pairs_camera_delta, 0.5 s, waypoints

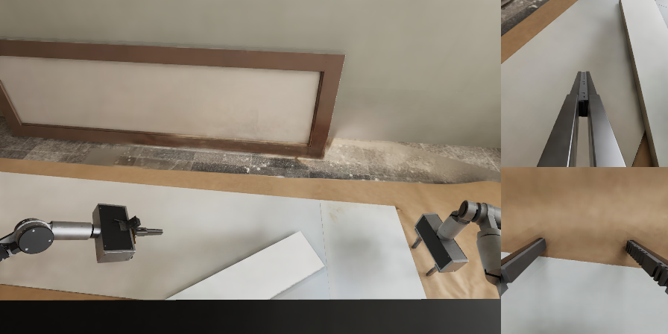R 605 327 843, 12 69 71, 3 71 -70, 92. L -293 207 756, 63 22 74, 47 66 -59, 0. Base. Camera 865, 0 -66 -75

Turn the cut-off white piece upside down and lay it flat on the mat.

R: position x=-9 y=+0 z=+1 rotation rx=+0.1 ry=-0.6 rz=+3.4 grip=+1 | L: position x=+0 y=+0 z=+0 rotation rx=+0.0 ry=-0.1 rz=+0.1 | base forward=+0 left=+0 turn_left=+0.0
